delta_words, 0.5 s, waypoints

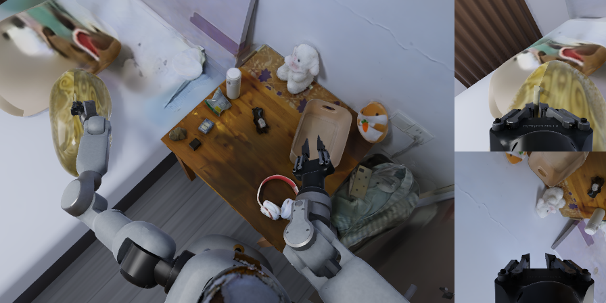R 220 694 270, 20 40 89, -82 57 -7, 27. L -700 1191 655, -63 43 65, 77 48 42, 10. Camera 1268, 0 94 33, 100 0 0

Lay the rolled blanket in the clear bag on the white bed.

R away 1 tipaway 0 close 1 L right 100 down 40 away 30 tipnear 7 cw 13 tipleft 5 close 10
